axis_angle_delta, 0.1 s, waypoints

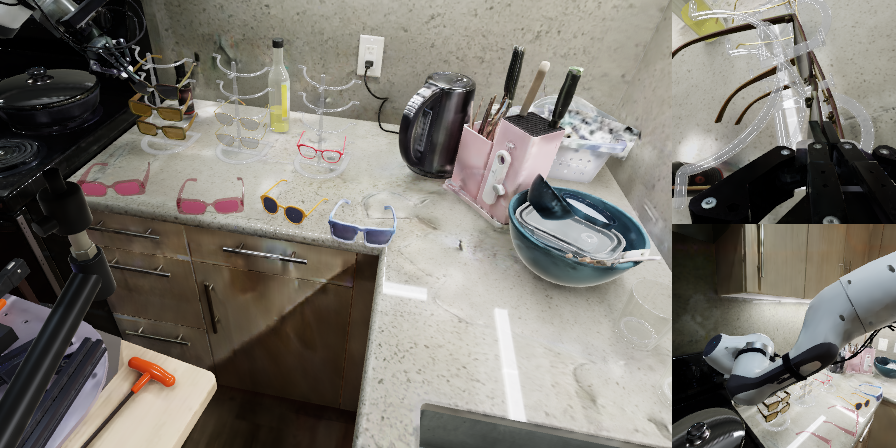R 719 217 184, 23 -64 -73, -95 3 -32, 5. Camera -165 -603 613, 75 22 -63, 32 -95 5

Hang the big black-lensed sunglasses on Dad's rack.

position: -0.8 -0.3 0.3; rotation: -0.38 -0.68 0.63 0.6; gripper: 0.0
